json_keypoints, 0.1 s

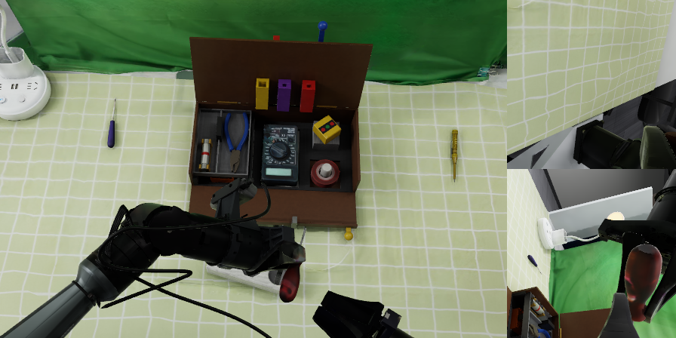R 155 -80 275, 47 88 1, 20 -12 97, 46. L 228 -32 266, 5 -80 -60, 8 -60 80, 24. Camera 11 9 1027, 42 3 -91, 7 -100 0
{"right": {"points": [98.0, -185.5, 273.5, 148.5, -76.0, 242.9, 161.4, -83.8, 306.9]}, "left": {"points": [221.5, 63.2, 338.4, 229.2, -45.4, 283.3, 225.9, -19.1, 248.4]}}

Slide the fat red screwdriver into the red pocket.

{"right": {"points": [98.0, -185.5, 273.6, 148.5, -76.0, 242.9, 161.5, -83.8, 307.0]}, "left": {"points": [221.3, 63.2, 338.5, 228.5, -41.4, 278.2, 226.2, -22.9, 253.7]}}
